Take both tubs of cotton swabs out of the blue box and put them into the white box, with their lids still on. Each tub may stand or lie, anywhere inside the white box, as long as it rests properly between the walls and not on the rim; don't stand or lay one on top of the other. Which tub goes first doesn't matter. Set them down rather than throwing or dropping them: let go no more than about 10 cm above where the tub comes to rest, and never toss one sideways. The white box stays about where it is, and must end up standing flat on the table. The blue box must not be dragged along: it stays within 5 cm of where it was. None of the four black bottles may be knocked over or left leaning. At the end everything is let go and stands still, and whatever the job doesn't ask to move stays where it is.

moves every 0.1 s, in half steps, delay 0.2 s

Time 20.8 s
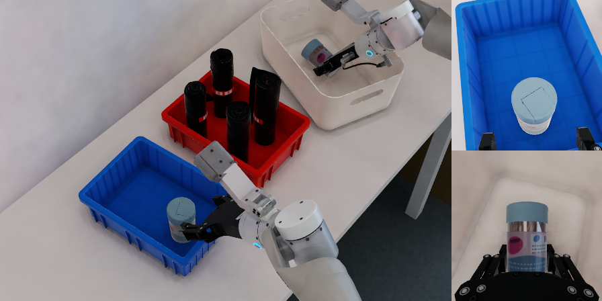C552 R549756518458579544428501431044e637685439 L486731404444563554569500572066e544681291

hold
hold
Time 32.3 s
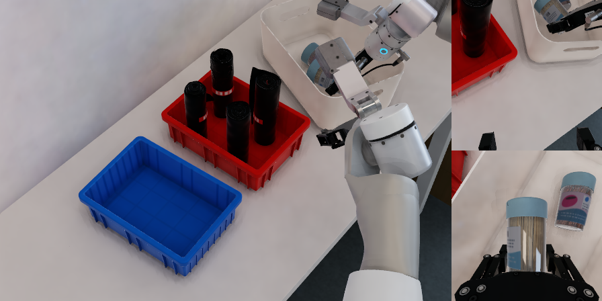C552 R552748496464590523444498417044e645688443 L544701427495570571591473533066e537671302

R497520497496502493490e479470507
R497514500497502494490e483472508
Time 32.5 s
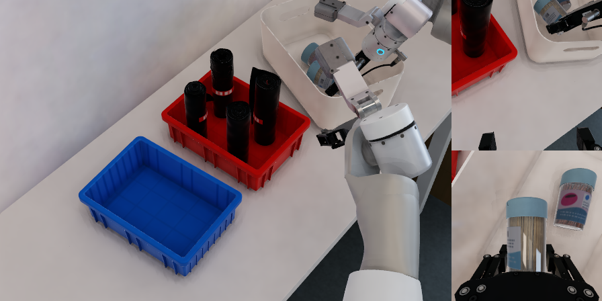C552 R552751496467592521443499418044e643686443 L544701427495570571591473533066e537671302

R503512506500500492490
R500512500497500494490
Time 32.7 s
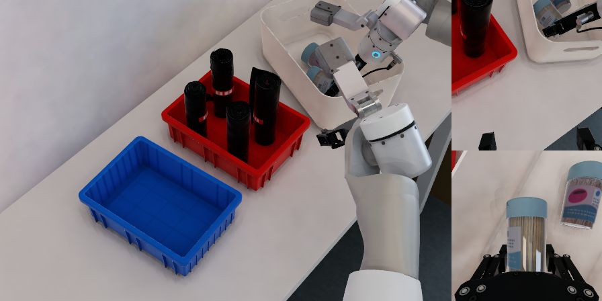C552 R552753496469593521443499418044e641684444 L544701427495570571591473533066e537671302

R497512497497500494490
R499512499497502494490
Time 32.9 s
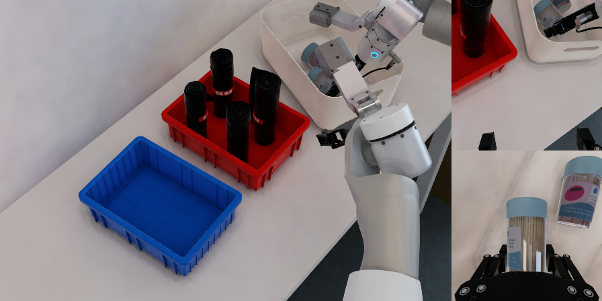C552 R552754496471594520442499418044e639682444 L544701427495570571591473533066e537671302

R497504497
R497500497
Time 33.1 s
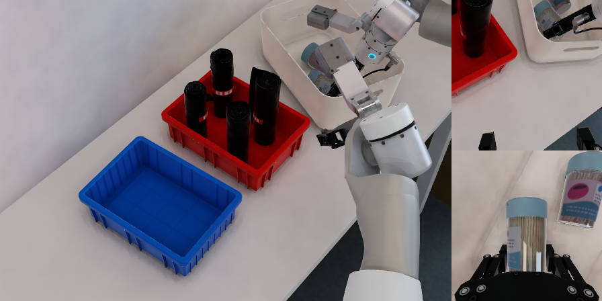C552 R552755496473594519442500419044e637680443 L544701427495570571591473533066e537671302

hold
hold
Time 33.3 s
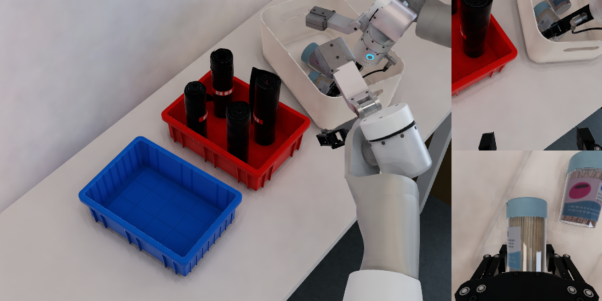C552 R552756496474595519442500419044e636679443 L544701427495570571591473533066e537671302

R499500499500500500523
R499500499500500500523
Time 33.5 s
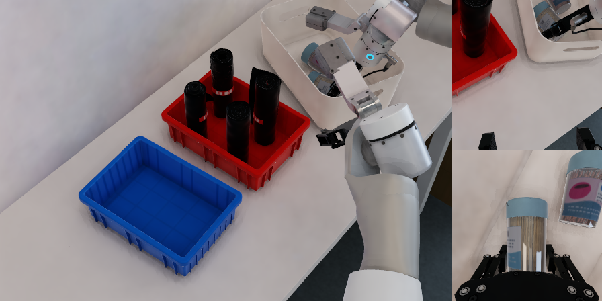C552 R552756496474595519442500419044e636679443 L544701427495570571591473533066e537671302

R499500499500500500519
hold
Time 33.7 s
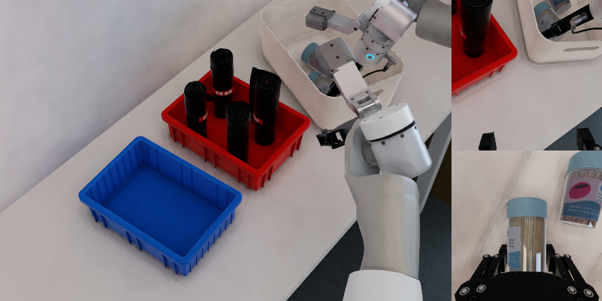C552 R552756496474595519442500419061e636679443 L544701427495570571591473533066e537671302

hold
hold
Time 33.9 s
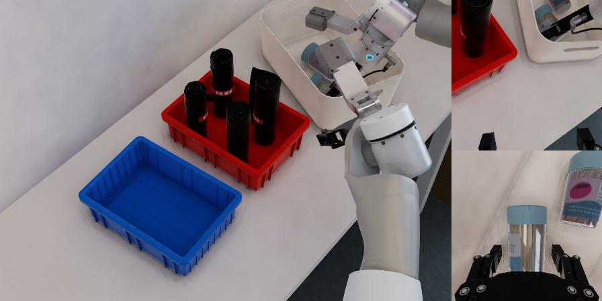C552 R552756495474595519442500419065e636679443 L544701427495570571591473533066e537671302

hold
R499466501503500506500
R499434501507500510500
R499420501514498520500
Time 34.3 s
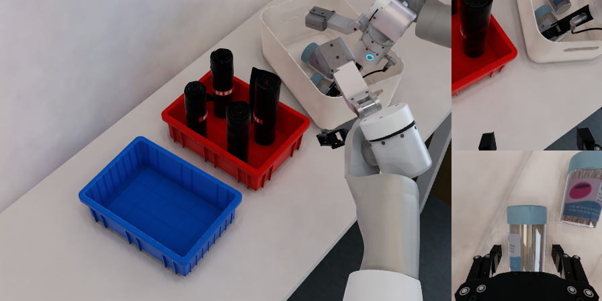C552 R552753495473594520442501419065e638680443 L544701427495570571591473533066e537671302

R499422501521498527500
R501426499521500530500
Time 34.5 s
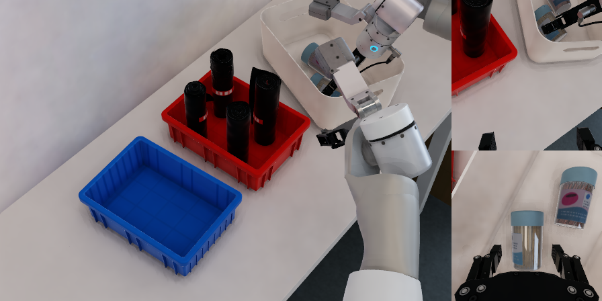C552 R551744496467591525442501419065e644685445 L544701427495570571591473533066e537671302

R502426496519500532500
R503424497521498530500e575520517
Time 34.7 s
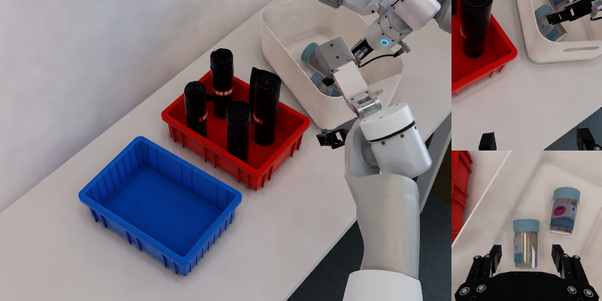C552 R551736496457585532441501419065e651690445 L544701427495570571591473533066e537671302

R506424500522498529500e573506524
R507456502514500514500
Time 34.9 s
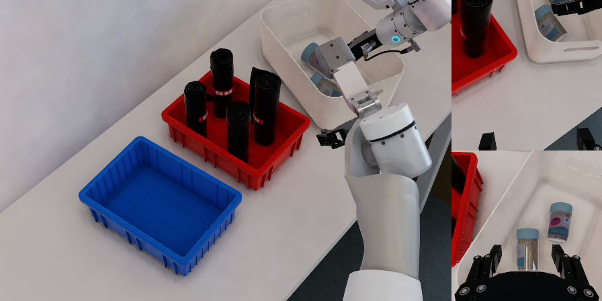C552 R550728496447577537442499419065e658693446 L544701427495570571591473533066e537671302

R504492496
R503504497
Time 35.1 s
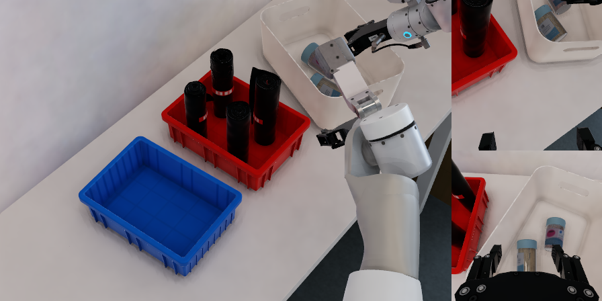C552 R551722496442570542442500419065e662694448 L544701427495570571591473533066e537671302

hold
hold
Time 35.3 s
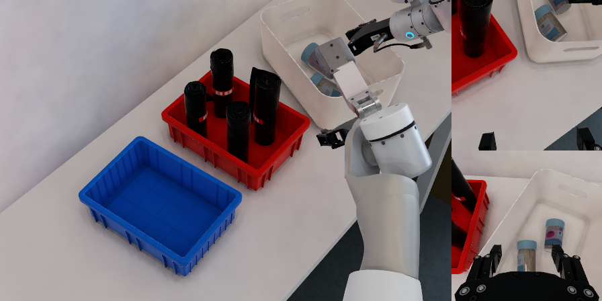C552 R551722496443570542441500419065e663694448 L544701427495570571591473533066e537671302

hold
hold
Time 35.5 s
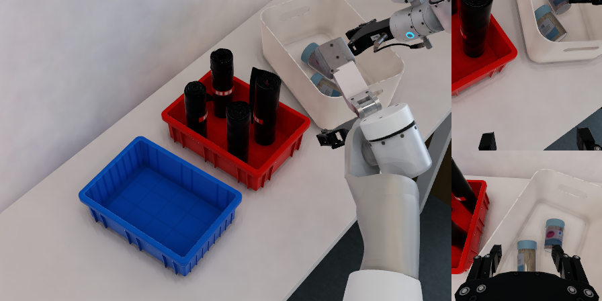C552 R551722496442571541441500419065e663694448 L544701427495570571591473533066e537671302

hold
hold
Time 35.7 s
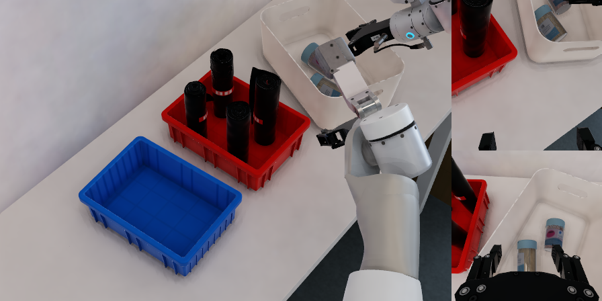C552 R551722496443571541442500419065e663694448 L544701427495570571591473533066e537671302

hold
hold
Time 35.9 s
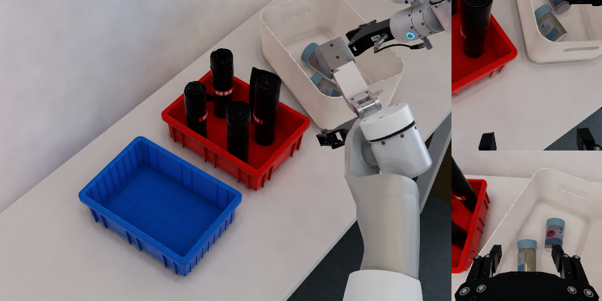C552 R551722496442571541442500419065e663694448 L544701427495570571591473533066e537671302

hold
hold
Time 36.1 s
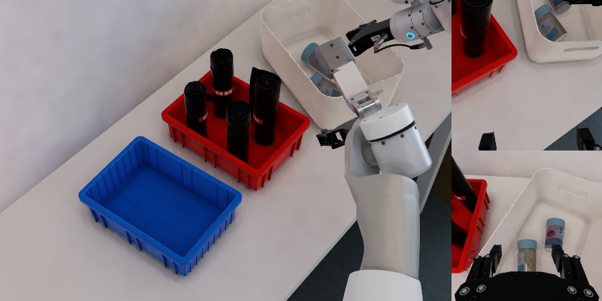C552 R551722496443571541442500419065e663694448 L544701427495570571591473533066e537671302

hold
hold
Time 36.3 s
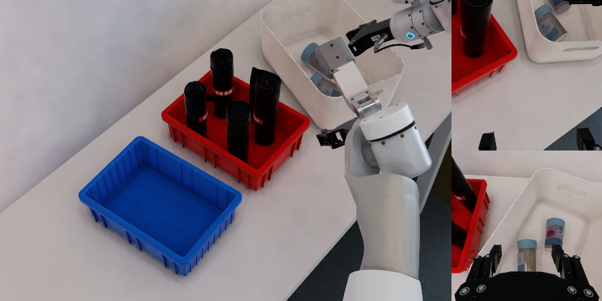C552 R551722496443571541442500419065e663694448 L544701427495570571591473533066e537671302

hold
hold
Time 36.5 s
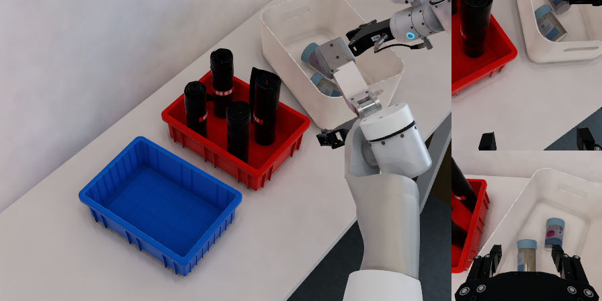C552 R551722496443571541442500419065e663694448 L544701427495570571591473533066e537671302

done
